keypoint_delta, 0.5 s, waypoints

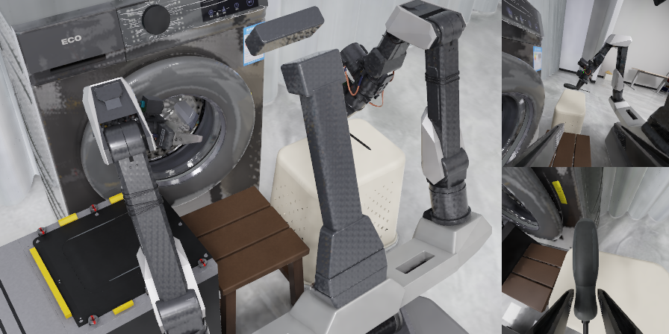R 223 970 1234, -38 90 21, 66 10 74, 25. L -128 811 995, 84 38 38, 49 -24 -84, 58. Camera 1467, 0 67 74, 100 0 0

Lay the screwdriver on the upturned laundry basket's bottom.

R520580520551512535524503493 L500500500498501504502499496
